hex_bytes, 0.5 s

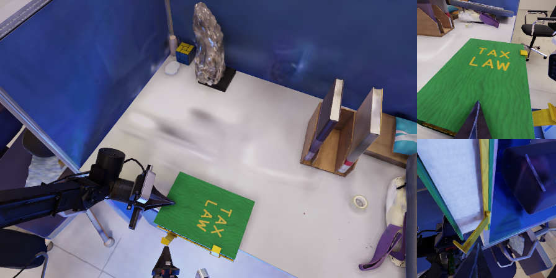R -106 711 103, -8 33 94, -17 93 -33, 0. L -101 683 217, 94 29 -15, -16 0 -99, 0. Camera 747, 0 86 51, 100 0 0

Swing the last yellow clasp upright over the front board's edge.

8497168AD7FC8057F9FFF800802800800800800FFF
